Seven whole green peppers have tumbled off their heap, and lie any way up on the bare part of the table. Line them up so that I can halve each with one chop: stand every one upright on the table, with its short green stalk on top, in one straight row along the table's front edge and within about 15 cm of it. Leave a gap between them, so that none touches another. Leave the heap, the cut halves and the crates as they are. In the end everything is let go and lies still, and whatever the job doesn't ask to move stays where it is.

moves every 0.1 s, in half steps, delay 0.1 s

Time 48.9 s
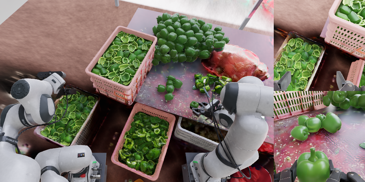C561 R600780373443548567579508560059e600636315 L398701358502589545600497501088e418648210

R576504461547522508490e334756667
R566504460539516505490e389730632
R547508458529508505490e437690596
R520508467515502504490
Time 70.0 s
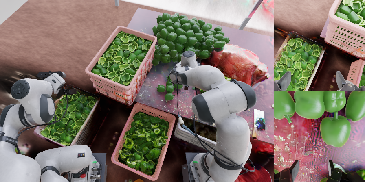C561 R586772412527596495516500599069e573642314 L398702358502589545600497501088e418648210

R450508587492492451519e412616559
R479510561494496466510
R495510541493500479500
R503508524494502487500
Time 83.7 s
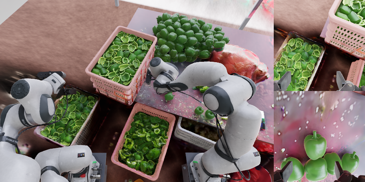C561 R546774412525596512517483597082e588643324 L398701358502589545600497501088e418648210

R500498496
R499500494
R498500496
hold
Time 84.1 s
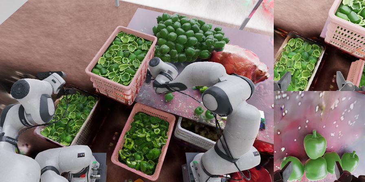C561 R546774411527595512516483597082e587644324 L398701358502589545600497501088e418648210

hold
hold
hold
hold
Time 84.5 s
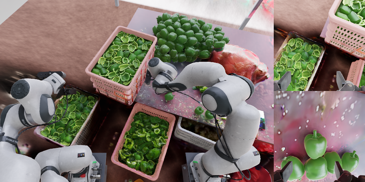C561 R546774411528595512516483597082e587644324 L398701358502589545600497501088e418648210

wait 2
R496514502498500502500
R495528505495500505500
R489556511493500509500
R488580516491498511500
R488594520491498511500
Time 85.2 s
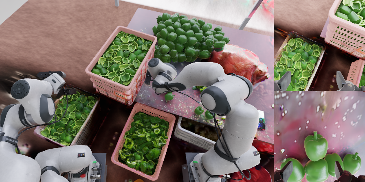C561 R546778411527596511517484597082e587646326 L398701358502589545600497501088e418648210

R492598521493498511500
R492582521497496508500
R494564519499496506500
R492538515501496506500
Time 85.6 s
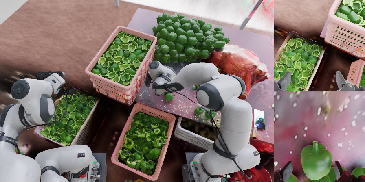C561 R546791412525597507518488598082e586653332 L398701358502589545600497501088e418648210

R491518513501496506500
R491506511502496504500
R493500509502496504500
R493500507502496504500
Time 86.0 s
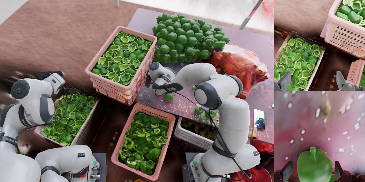C561 R546794413524597507518489598082e585656334 L398701358502589545600497501088e418648210

R493502505
R496502504500496504460
R498502502500496502460
R500502500500498502460
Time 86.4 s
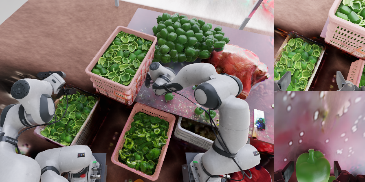C561 R545794414523597508517488598074e585656334 L398701358502589545600497501088e418648210

R502502498500498500460
R502502496500500500460
R502502496500500500460
R502486496500500500460
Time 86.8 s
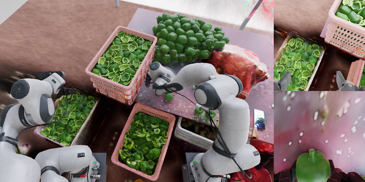C561 R545794415523597508517488598060e585656334 L398701358502589545600497501088e418648210

R502470496
R504432496500504502490
R505396493500506504490
R512366482499520508490
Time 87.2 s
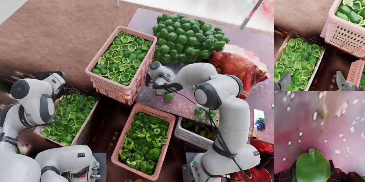C561 R544792416522597509517487598060e586655333 L398701358502589545600497501088e418648210

R525350469499530512490
R535356454500544518490
R544366444501552522490
R549400436503560524490
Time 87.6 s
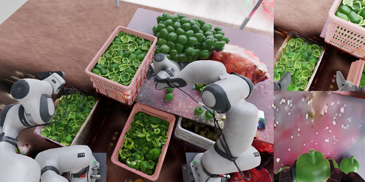C561 R545775417515598508531487594060e590646326 L398701358502589545600497501088e418648210

R547428434507564523490
R543462435511564525490
R539484435513566525490
R537496437515566524490
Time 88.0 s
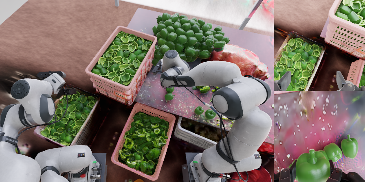C561 R551766412505599510558489581060e595637317 L398701358502589545600497501088e418648210

R539500441517566522490
R542498445518566520490
R542496447520568520490
R542494447522568518490
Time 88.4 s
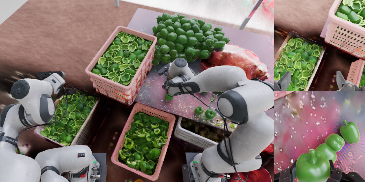C561 R557769406497598519583492555060e597632311 L398701358502589545600497501088e418648210

R542492449524566513490
R540492449525564511490
R533492454525558509490
R525488459519548508490
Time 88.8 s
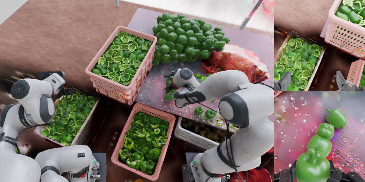C561 R562771402498595531595492530060e596630307 L398701358502589545600497501088e418648210

R522488465517544508490
R519486474515538506490
R519486478517540504490
R520486482517536504490
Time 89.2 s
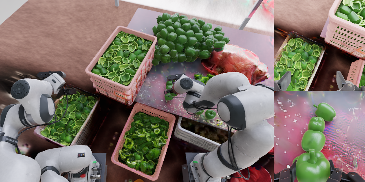C561 R565772397502592539599493511060e595629305 L398701358502589545600497501088e418648210

R524488481521544504490
R530490482524550501490
R529488491522544499490
R531486492526548497490
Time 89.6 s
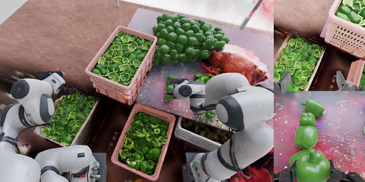C561 R568774392508590544600495492060e593629303 L398701358502589545600497501088e418648210

R535486492530554494490
R543486487533560492490
R542488479535562490490
R541486475537562488490
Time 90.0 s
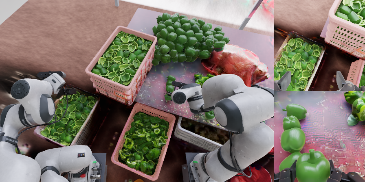C561 R574777390525583550593494463060e590629302 L398701358502589545600497501088e418648210

R541486475537562486490
R543488473534562484490
R543494473532564484490
R543500471528564481490
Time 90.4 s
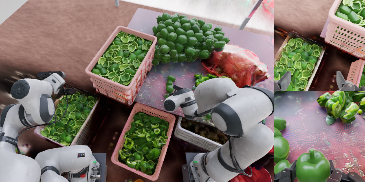C561 R578777386543574552580495440060e586629301 L398701358502589545600497501088e418648210

R543504471528562479490
R539506475525562475490
R538506477523562473490e424548537
R536508480521562471490e418558540
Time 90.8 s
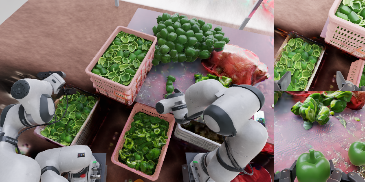C561 R585778380564563543558496419060e579633304 L398701358502589545600497501088e418648210

R534508480521562469490
R534510480518562468490
R536510478516562468490
R536510478512560466490
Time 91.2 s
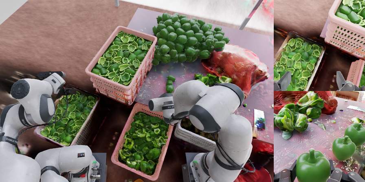C561 R590780375582551525531497405060e569641309 L398701358502589545600497501088e418648210

R533510476508560467490
R528506479507552471490e436582536
R520506482505546473490e439578527
R511500487504534479490
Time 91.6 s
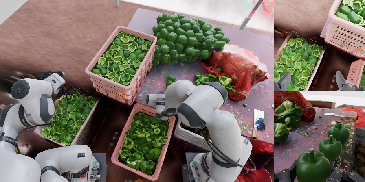C561 R596782372592539503504499400060e561651316 L398701358502589545600497501088e418648210

R501494488500522484490
R497490490499514488490
R497486490497510492490e483514496
R497482490497508494490e487508493
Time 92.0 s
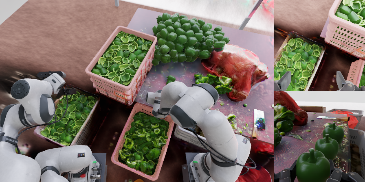C561 R598784371594534495495500400060e556657318 L398701358502589545600497501088e418648210

R495482491497508494490
R493486489497506494490
R495488491498504496490
R497494494
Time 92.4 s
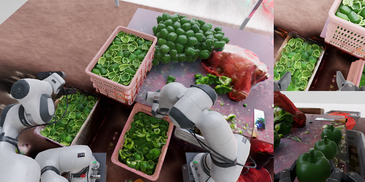C561 R597782370595532493492500400060e555658317 L398701358502589545600497501088e418648210

R502496498
hold
hold
hold
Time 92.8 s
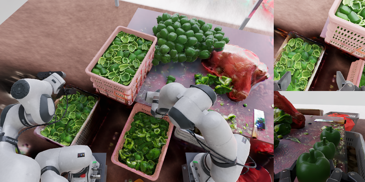C561 R597782370595531492492500400060e554658317 L398701358502589545600497501088e418648210

hold
R500506500
R500512500498500498490
R500524500
R498532500e467538496
R498534500500500498490e463540492
R496534504
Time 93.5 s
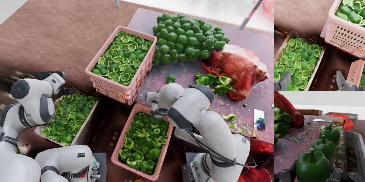C561 R598784369595530491491499400060e553660317 L398701358502589545600497501088e418648210

R495528507
R497522506
R499514508e476516483
R499510508e473514479
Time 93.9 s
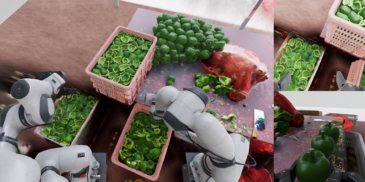C561 R597787369596528491491499400060e549664316 L398701358502589545600497501088e418648210

R499508508
R496508504
R498508500500498502529
R502506498500500502529e480510482
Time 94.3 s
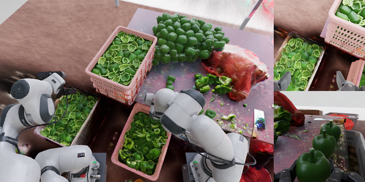C561 R597787370596528492492499400060e546666313 L398701358502589545600497501088e418648210

R503508494498500502529e479510478
R503504490500500500520
R492494487500500500511
R483486490
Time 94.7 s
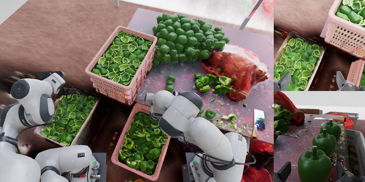C561 R597788370595529491491499400088e544667311 L398701358502589545600497501088e418648210

R465468494e488488469
R449452498e488482465
R442442501
R437440499
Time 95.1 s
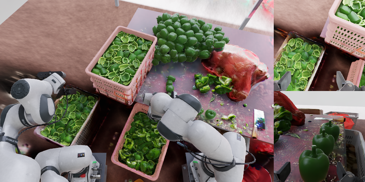C561 R592786370595530492492500400089e542666308 L398701358502589545600497501088e418648210

R452452518499498512500
R464462536499496526500
R474470572498490551500
R478476601498484571500
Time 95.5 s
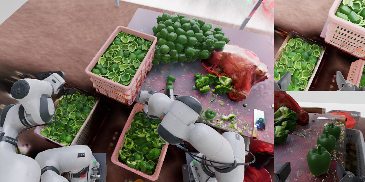C561 R584781374593535496496499400089e543662305 L398701358502589545600497501088e418648210

R482476621496478587500
R483472629493476595500
R481470629490474600500
R477472628488474602500
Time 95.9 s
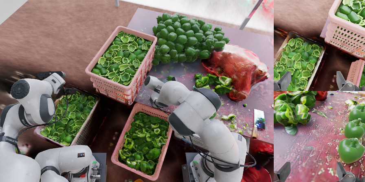C561 R580780398567574505510498400089e559649310 L398701358502589545600497501088e418648210

R466476623484474603500
R460480626482472601500
R457480630481472595500
R454482636479472591500
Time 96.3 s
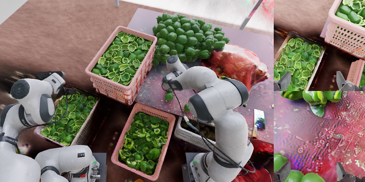C561 R578777415526596503522498402089e576643318 L398701358502589545600497501088e418648210

R455488626479476579500
R455496612478478569500
R458508584482484550500
R461514559486488534500
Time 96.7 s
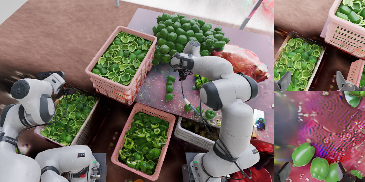C561 R575773432487599496533501406089e591649330 L398701358502589545600497501088e418648210

R466514532488492520500
R469508514491496511500
R474502505493498507500
R482498498493500507500
